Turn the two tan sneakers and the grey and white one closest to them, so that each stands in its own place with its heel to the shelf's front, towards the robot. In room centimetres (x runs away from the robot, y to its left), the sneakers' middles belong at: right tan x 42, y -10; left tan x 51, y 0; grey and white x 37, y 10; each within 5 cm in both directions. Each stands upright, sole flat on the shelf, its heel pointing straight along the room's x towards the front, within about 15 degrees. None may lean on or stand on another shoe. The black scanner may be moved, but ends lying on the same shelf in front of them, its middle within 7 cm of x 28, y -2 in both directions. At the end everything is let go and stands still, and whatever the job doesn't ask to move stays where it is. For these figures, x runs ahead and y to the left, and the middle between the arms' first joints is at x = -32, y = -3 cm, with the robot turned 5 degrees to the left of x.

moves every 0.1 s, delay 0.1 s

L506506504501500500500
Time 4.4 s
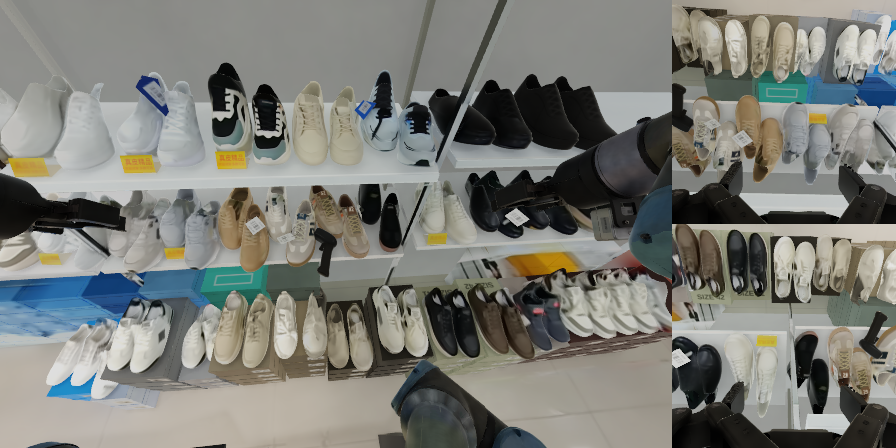C550 R591583335497588548400501491088 L405584317494587548401500488088

L511511508502501500500
L523523517504502500493
L531530523505502501493
L541541529506503501493
L545544532507503501500
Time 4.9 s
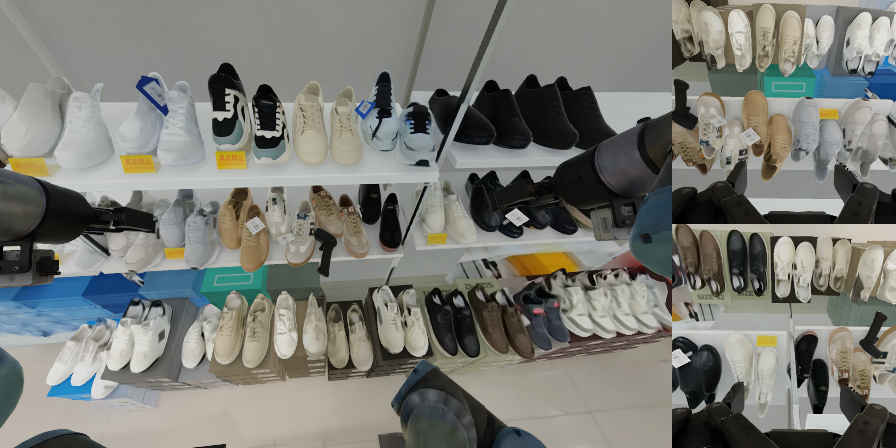C550 R591583335497588548400501491088 L415595325495584553400500491080

L546548533507504500500
L547548533507503500500
L546549533506503500500
L546549534506503500500
L544550534506503500500
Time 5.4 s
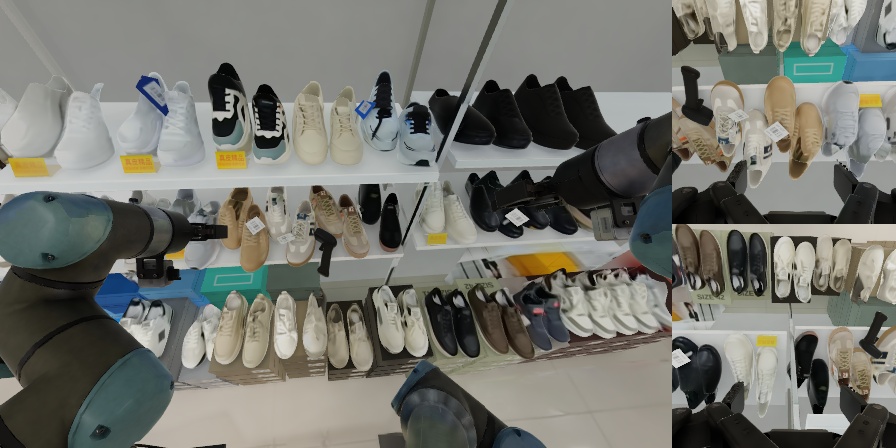C550 R591583335497588548400501491088 L436616340498578562400500496080

L544550534506503500500
L543550536505503500500
L541550537505503500500
L539551538505502500500
L538552538505502500500
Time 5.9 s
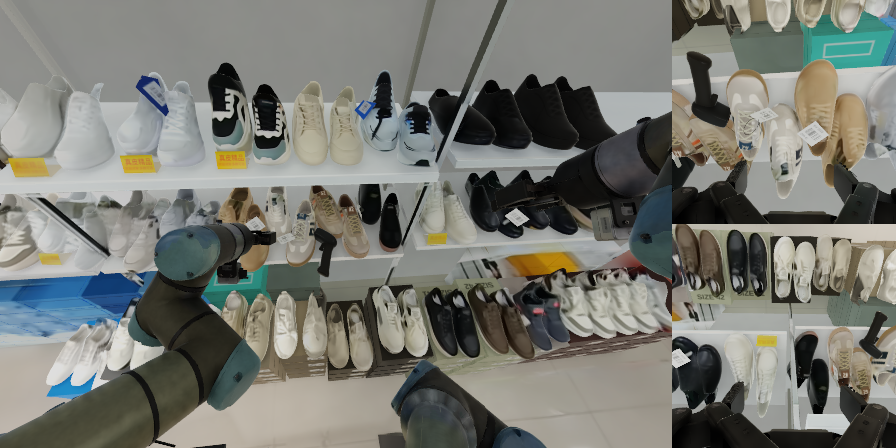C550 R591583335497588548400501491088 L455639357501572569400500501080

L537552540504502500500
L537551541504503500500
L533548539503502500500
L530545536503502500500
L524537530
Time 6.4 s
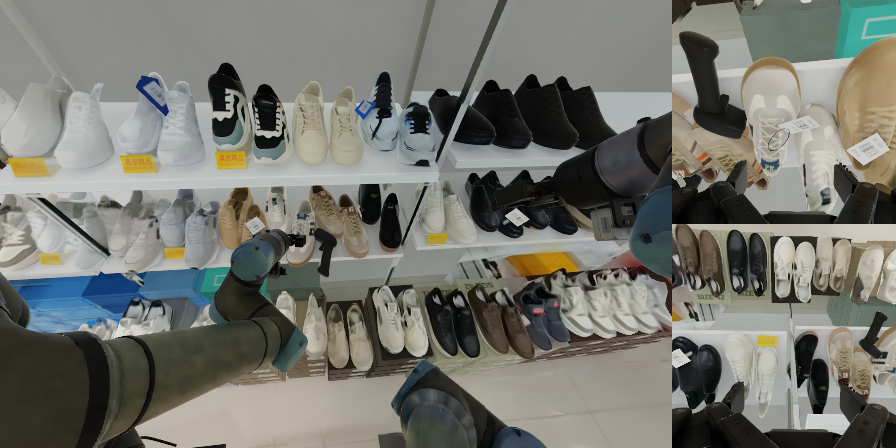C550 R591583335497588548400501491088 L470661375503568573400500504080

L520531525
L513520517
L509514512501501500500
L504506506
L502503503
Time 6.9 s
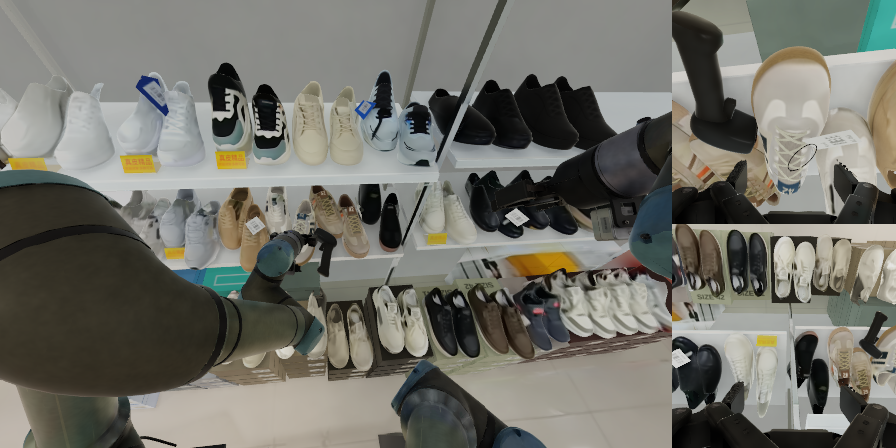C550 R591583335497588548400501491088 L476671382504567574400500505080

hold
hold
L499506509
L498512516499501500500
L499522530497502500500
L500528538497502501500
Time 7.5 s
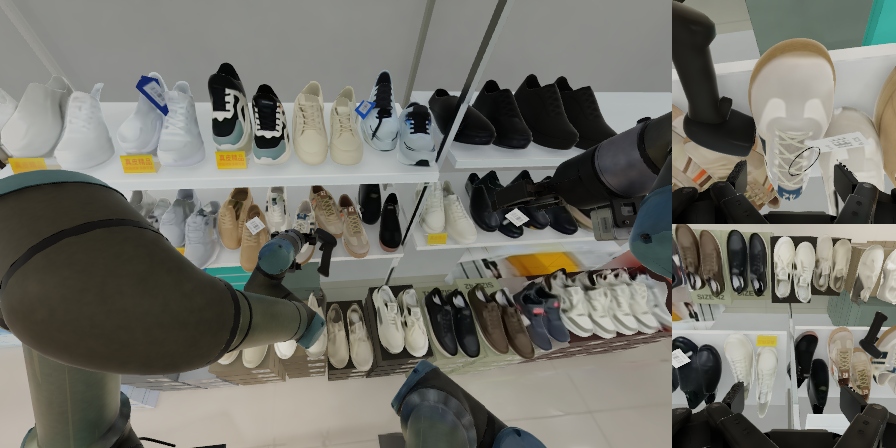C550 R591583335497588548400501491088 L476674388505568573400500506080

L501529540497501501500
L501527534497501501500
L502518524
L502514517
L501506508499500500460
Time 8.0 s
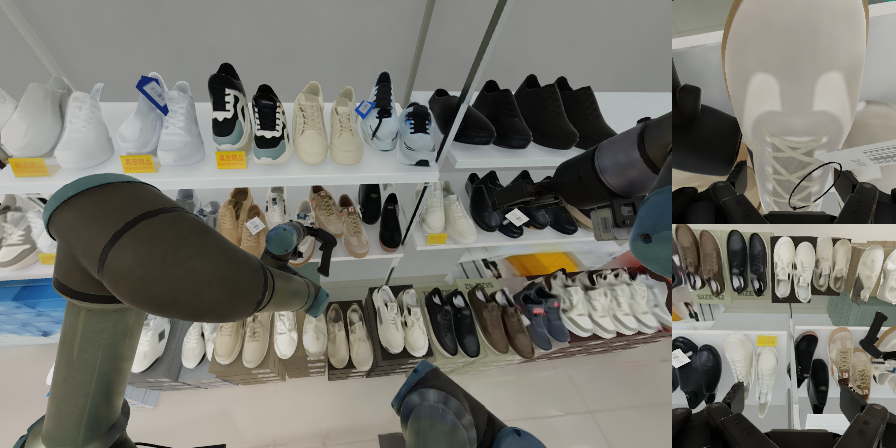C550 R591583335497588548400501491088 L476685402506571571400500508080

L500502503499500500460
L499499500500500500460
L500498500500500500460
L500498500501500500460
L500499500500500500460
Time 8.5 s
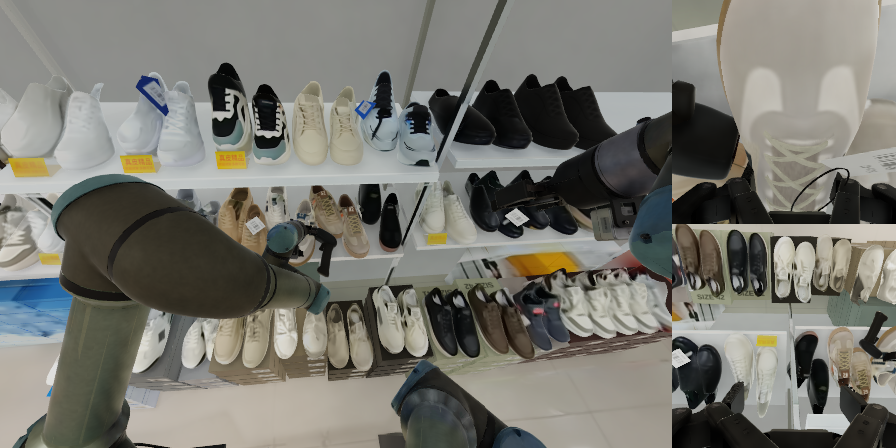C550 R591583335497588548400501491088 L476686402505571570400500508062

L500498500500500500460
hold
hold
hold
hold
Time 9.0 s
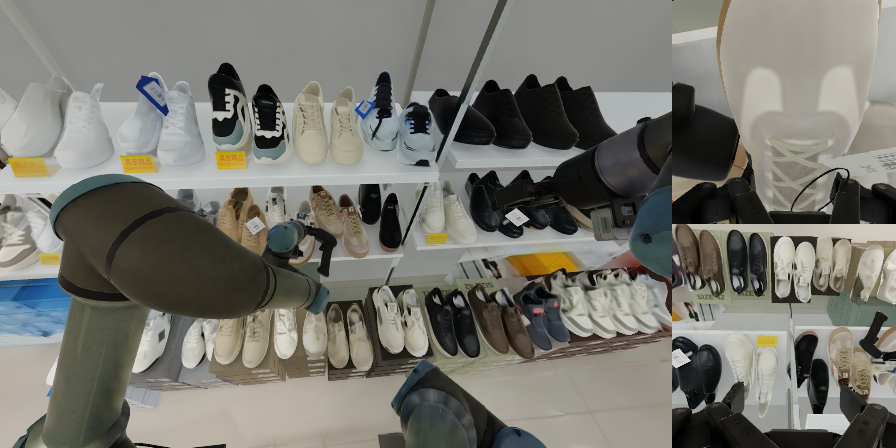C550 R591583335497588548400501491088 L476685402505571570400499508062

L500491499
L500482497
R492505500501496500500 L499474488500501500490
R485510501501492500500 L497472481500503500490
R468521501503484501500 L497471468500506500490
R458527502504478501500 L498472460500509500490
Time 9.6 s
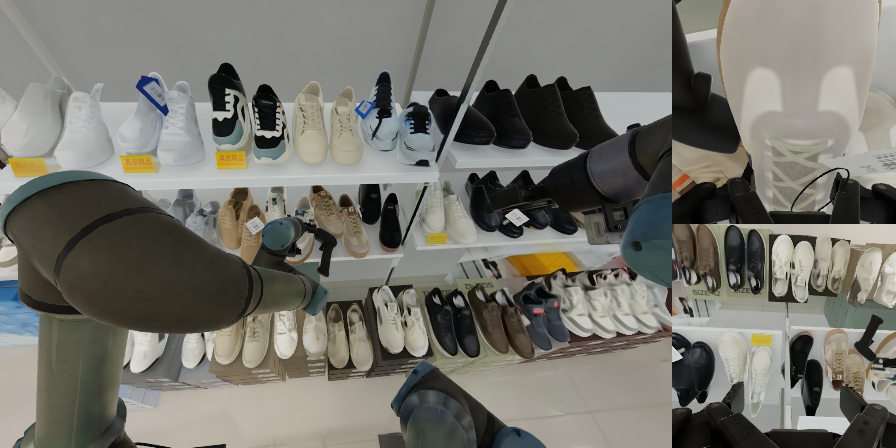C550 R586586335492587549401501483088 L476675397508571570401500511062

R445536502505472502500 L501475447500514500490
R440538503505469502500 L503477442500518500490
R436541502505468503500 L506480434500524500490
R436541502505467503500 L507481431500529500490
R437542502504468503500 L506486435500533500490
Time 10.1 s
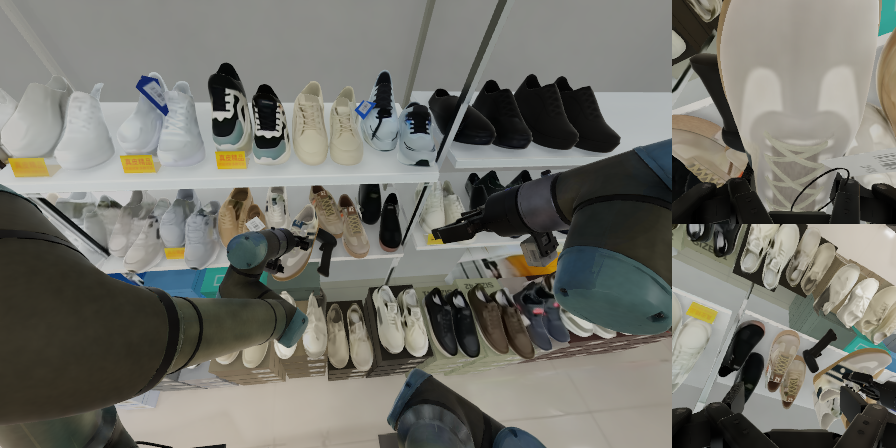C550 R559603335466582546420501440088 L478664370529571564409500541062

R437542502504467504500 L505489442500534500490
R436541501503468504500 L504492452500534500490
R436541501503467505500 L504494456500534501490
R436542501502467505500 L503495462500534501490
R437542501502467506500 L503496464500534500490
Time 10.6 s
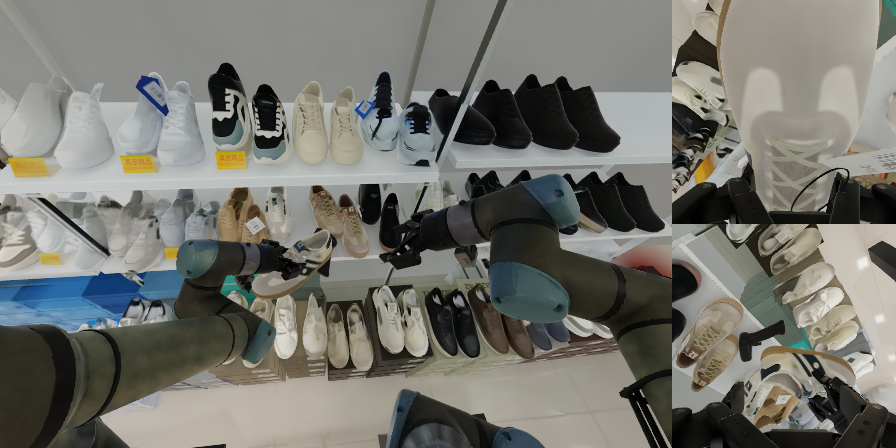C550 R531622335442577525461501408088 L480660347558571540443500582062

R441540500501470505500 L503496469500532500490
R445536500501472505500 L503497473500530500490
R456529501500477504500 L503497479500525500490
R463524501500481503500 L502498483500521500490
R476516501500487502500 L501499488500513500490
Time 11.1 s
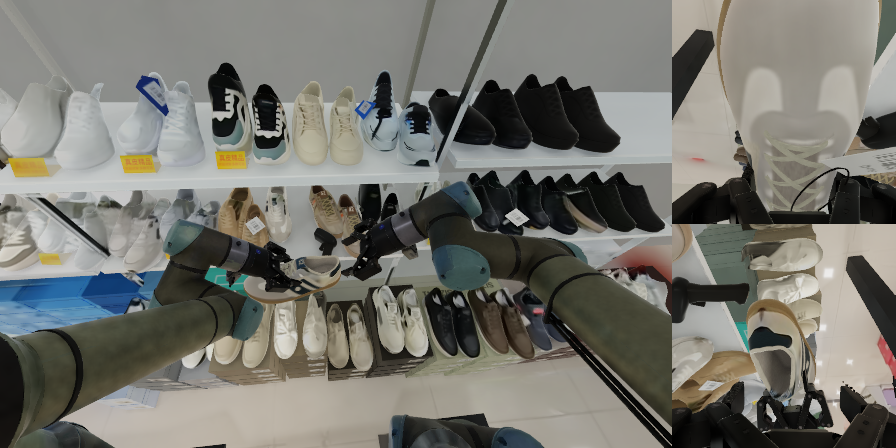C550 R508637335431572499501500400088 L482658336570571512483500599062

R482511500500491502500 L500499492500509500490
R492505500500496501500 L500500496499504500490
R496502500
hold
hold
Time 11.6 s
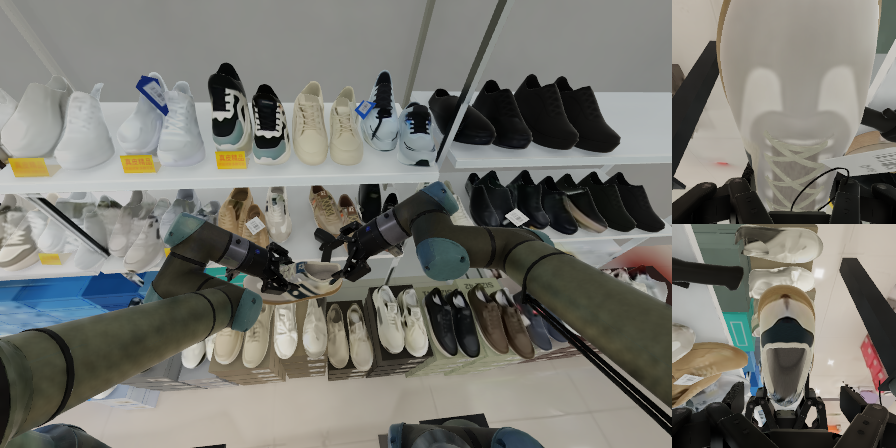C550 R503640335430572494509500400088 L482658334570571506491500600062

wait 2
R494507501
R488514503
R477526502
R470532501
R469533499
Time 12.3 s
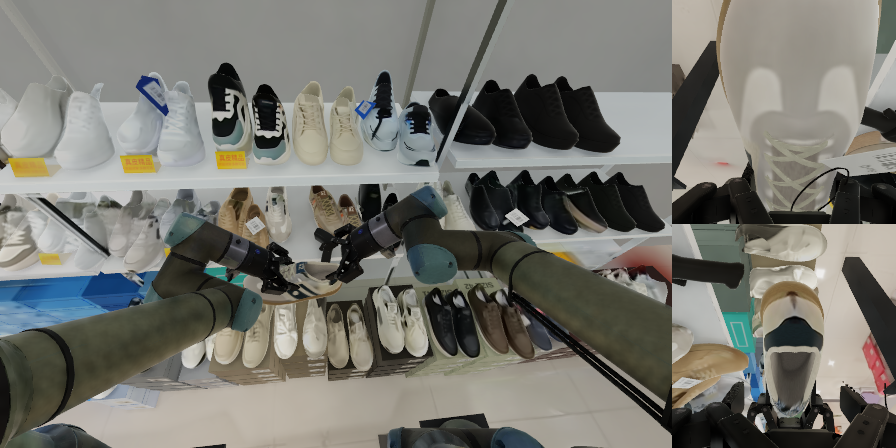C550 R496648336431572494509500400088 L482658334570571506491500600062

R473528499
R481520498
R486515498
R493506499500500500460
R497502499500500500460
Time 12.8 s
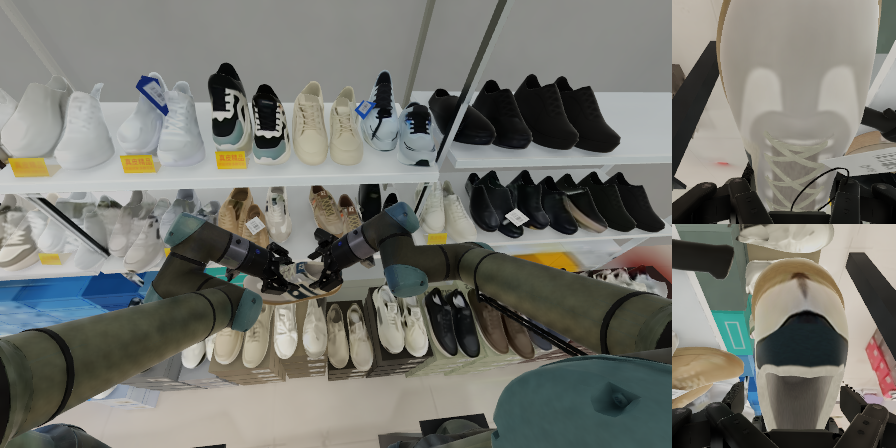C550 R488656335430572494509500400087 L482658334570571506491500600062

R500499499500500500460
R500499500500500500460
R500499501501500500460
R500498501501500500460
R500498501501500500460
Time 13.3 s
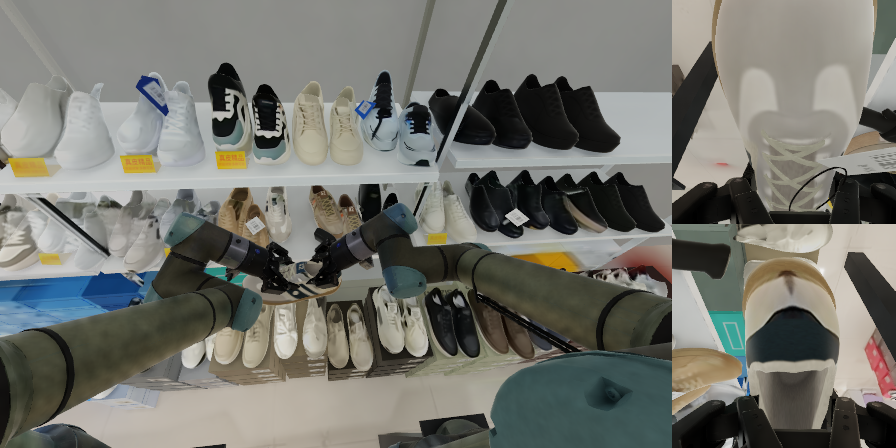C550 R488657335431572494509499400055 L482658334570571506491500600061

R500498501500500500460
R500499502
R500499502
R500499502
hold
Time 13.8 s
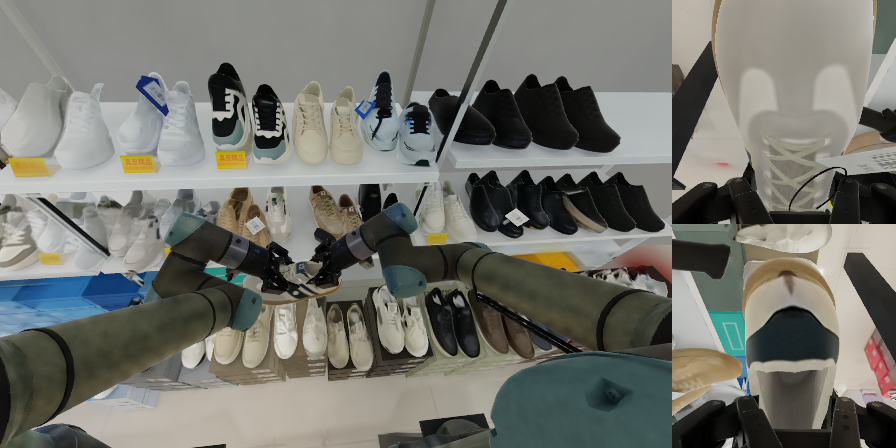C550 R488657335431572493509499400055 L482658334570571506491500600061

hold
L500499499500500500527
L499499499500500500527
L492492498500500500527
L485486498500500500520
L468473498500500500508
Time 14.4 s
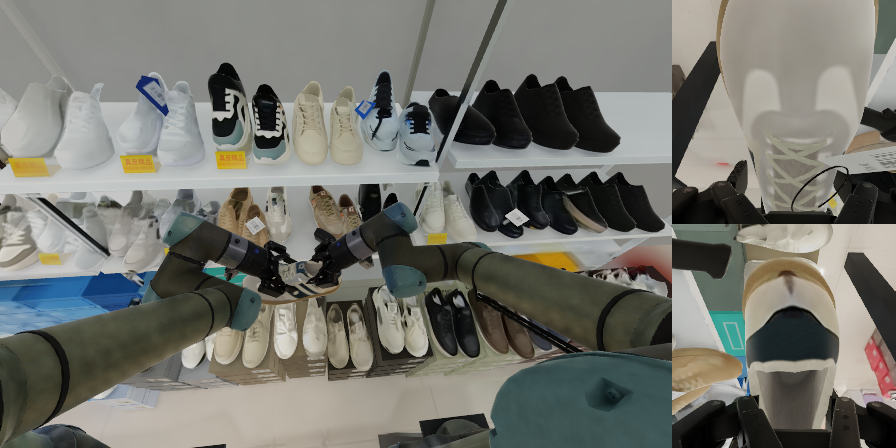C550 R488656335431572494509499400055 L481657334570571506491500600084

L457467499
R499500502500504500490 L439465499
R497500504500508500490 L431471500500501500500
R495502506500516500490 L427479501500502501500
R493502509500521500490 L430485501
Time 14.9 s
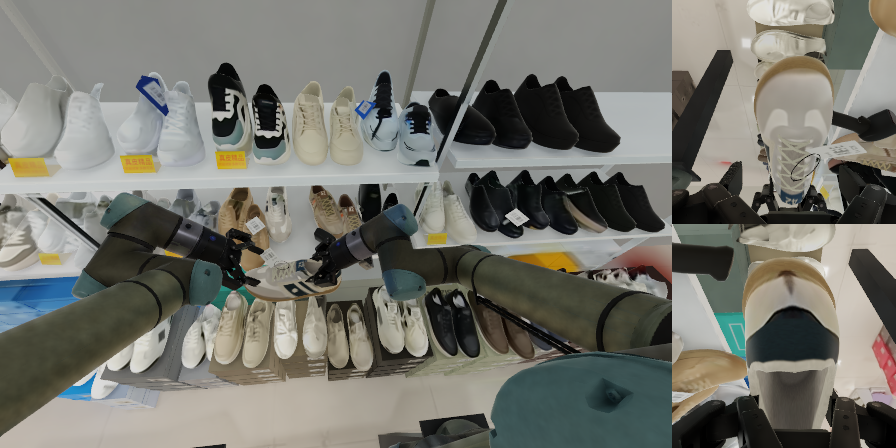C550 R487656337430572500500500400055 L454643333570571504493501600088

R492504512500528500490 L441492501501502501500
R491504514500532500490 L450495501
R491504515500534501490 L467499501
R491504517499533501490 L476500500
R491505519499533501490 L489501500
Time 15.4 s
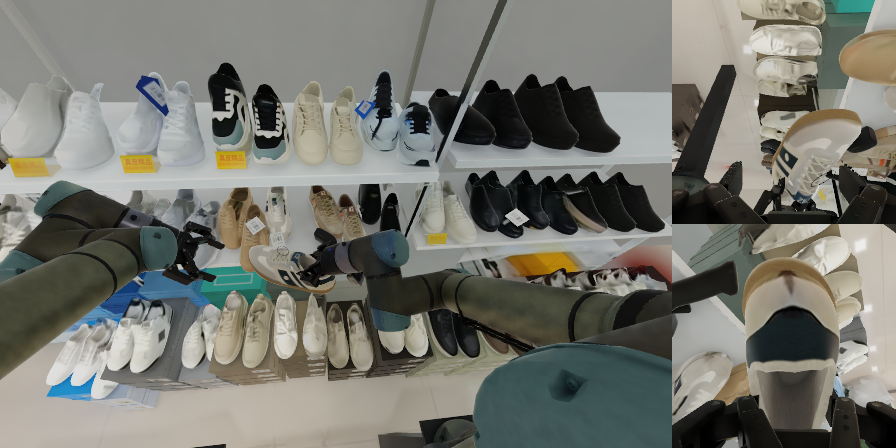C550 R483657344438571533453500412055 L434640333570572504495500600088

R491505521499533500490 L495501500
R491505524500533500490
R491505527500533500490
R491508533500533500490
R491509537500533500490
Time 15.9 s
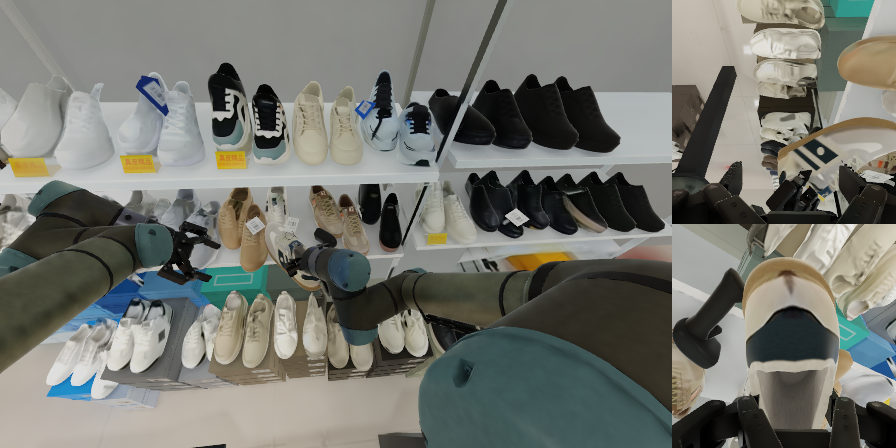C550 R480660354460572557418500443054 L432640333570572504495500600088

R492514546500532500490
R492518552500532500490
R493524553500527500490
R493527549500522500490
R495530536500514500490
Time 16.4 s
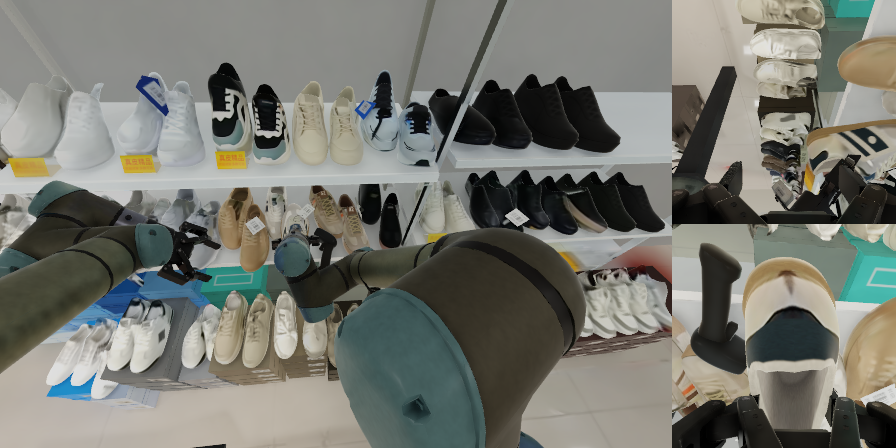C550 R475669378493572569400500490054 L432640333570572504495500600088

R495530528500509500490
R496528515500505500490
R497525511
R499520505
R499516503
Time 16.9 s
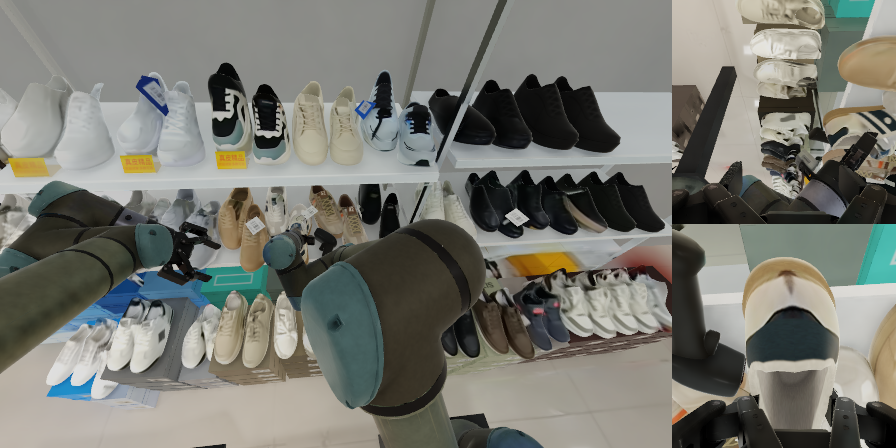C550 R474681386499572570400500499054 L432640333570572504495500600088

R500509501500500500516
R500505501500500500516
R500501500500500500516
R500501500500500499513
hold
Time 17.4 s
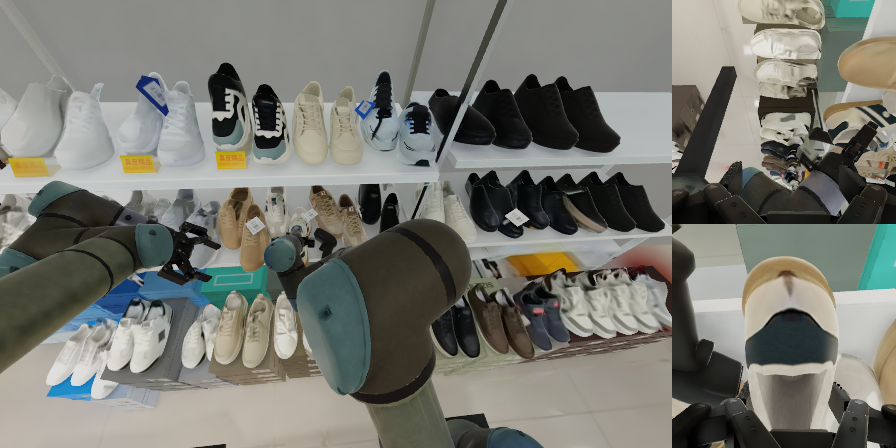C550 R473683387499571570400500499070 L432640333570572504495500600088

hold
hold
hold
R500495492
R500489486
R503478480
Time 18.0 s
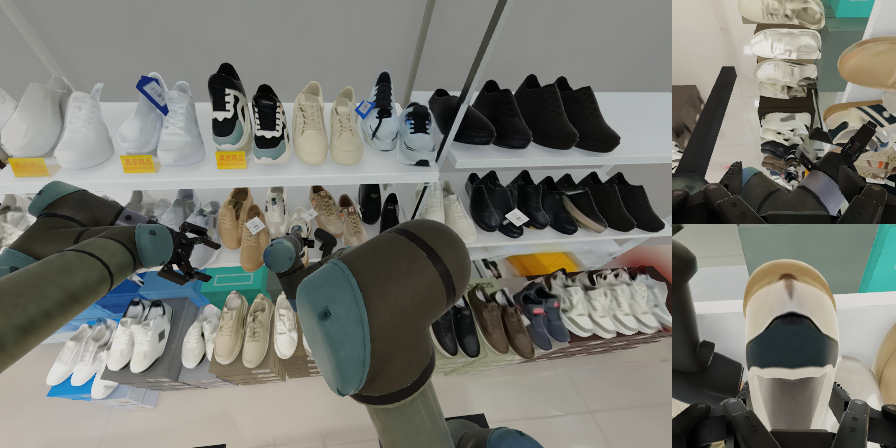C550 R474682384500572570400501499070 L432640333570572504495500600088

R505472479501498501500
R517466491502494501515
R526464505503490501515
R536471531505488500515
R537480544505487500500
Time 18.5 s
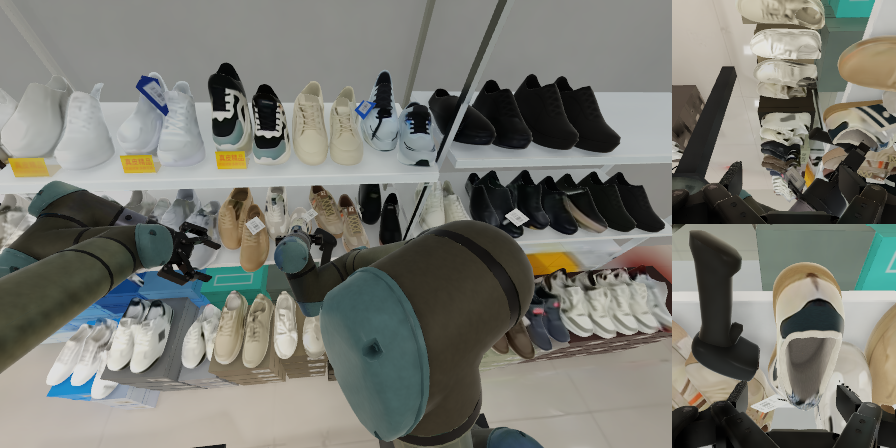C550 R481669383492570571401500489085 L432640333570572504495500600088

R538492559506487501500
R537498562505487501500
R534503562505488501500
R531504558504489501500
R525505549504491501500
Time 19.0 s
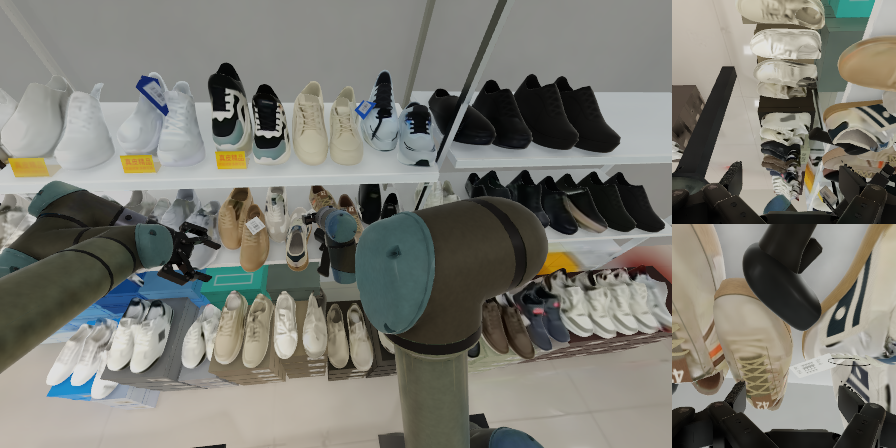C550 R497668410476564573405500469085 L432640333570572504495500600088

R520505541503493501500
R514504527502496500500
R510503519501497500500
R505501509
R503500505
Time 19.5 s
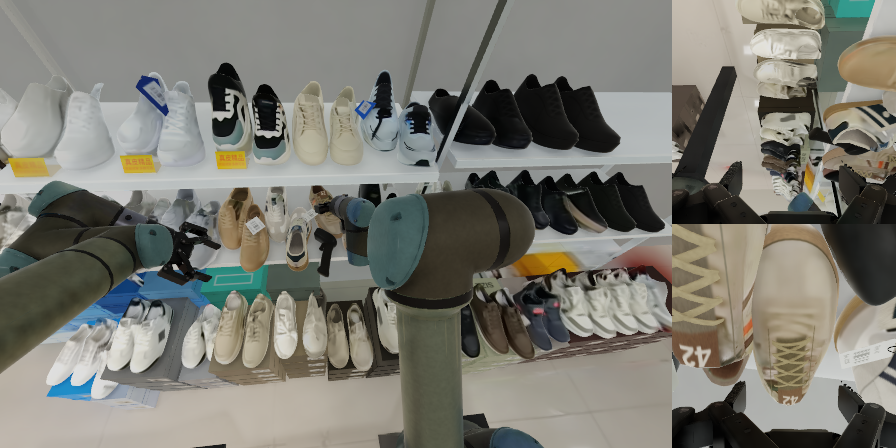C550 R503670422470561573407500462085 L432640333570572504495500600088

hold
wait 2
R498505508499500500500
R495510514497499499500
R489518526495497498500
R484522532493495497500
